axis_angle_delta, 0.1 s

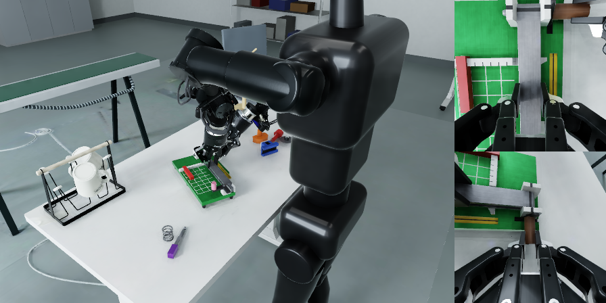R 427 -73 51, 48 43 -77, 85 -45 28, 16. L 372 25 56, 26 -13 -96, -46 -89 0, 27. Camera -257 801 704, 50 -69 -52, -81 -59 0

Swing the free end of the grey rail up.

right position: -0.3 0.2 0.0; rotation: -0.47 -0.88 0.00 8.9; gripper: 1.0
left position: 0.0 0.0 0.0; gripper: 2.7
